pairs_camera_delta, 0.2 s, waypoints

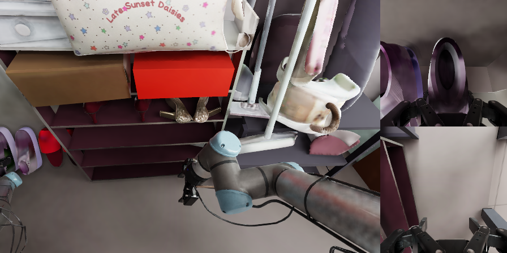R -34 226 726, -42 60 69, 7 77 -63, 87. L -1014 164 1091, -9 -34 94, -100 2 -9, 74. Camera 1134, 6 -63 -77

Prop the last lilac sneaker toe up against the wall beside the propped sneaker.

R: position x=+0 y=+0 z=+0 rotation rx=+0.0 ry=-0.1 rz=+0.0 grip=+1 | L: position x=+0 y=+1 z=-1 rotation rx=-0.2 ry=-0.1 rz=+0.0 grip=+14
